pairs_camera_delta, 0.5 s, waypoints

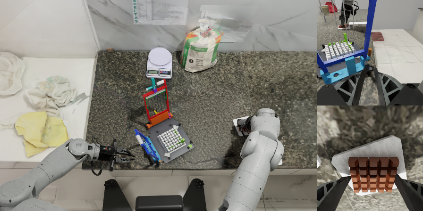R 480 110 1327, 2 15 99, -100 -9 3, 74. L -123 245 1141, 92 21 34, -2 88 -47, 19. Camera 1236, 2 -47 -88

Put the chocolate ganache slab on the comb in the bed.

R: position x=-2 y=-2 z=+0 rotation rx=+0.3 ry=-0.2 rz=+0.0 grip=-13 | L: position x=+0 y=+0 z=+0 rotation rx=+0.1 ry=+0.0 rz=-0.1 grip=+1
